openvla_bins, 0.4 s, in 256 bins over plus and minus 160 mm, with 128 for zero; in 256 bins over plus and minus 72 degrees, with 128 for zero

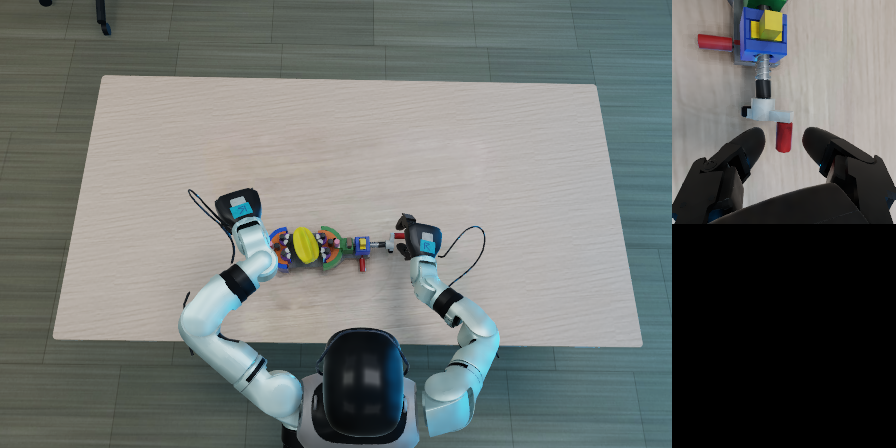R 161 32 1158, -36 -2 93, -5 -100 -4, 31, tips -11 63 126, -12 102 125, -47 42 56. L -183 -7 987, -2 29 96, -16 -95 28, 21, tips 10 66 126, 11 95 129, 46 40 54. Camera 1200, 1 -30 -95

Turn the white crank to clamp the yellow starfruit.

129 127 129 126 127 127 76 128 128 128 128 128 128 128 128 128 128 128 128 128 128 128 49 128 128 128 128 128 128 128 128 128
